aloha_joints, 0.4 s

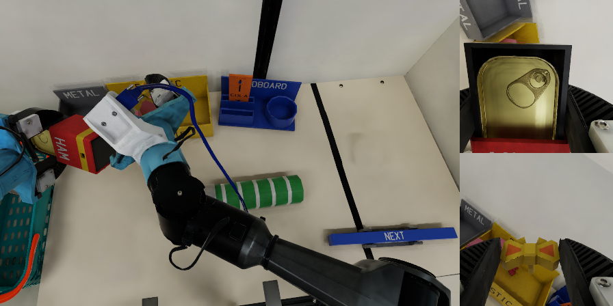R joints 56 102 -90 -72 39 51, 415 76 316, 91 29 -28, 40 -80 45, 55. L joints 7 74 -57 -46 34 -33, 398 248 238, 78 -30 -55, 52 -18 83, 66. Camera 114 -36 706, 41 -7 -91, -13 -99 2
[0.127, 1.293, -0.995, -0.811, 0.602, -0.571, 0.72, 0.979, 1.773, -1.574, -1.250, 0.682, 0.884, 0.60]

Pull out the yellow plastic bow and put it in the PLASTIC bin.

[0.127, 1.293, -0.995, -0.811, 0.602, -0.571, 0.28, 0.813, 1.986, -1.637, -1.132, 0.722, 1.200, 0.16]
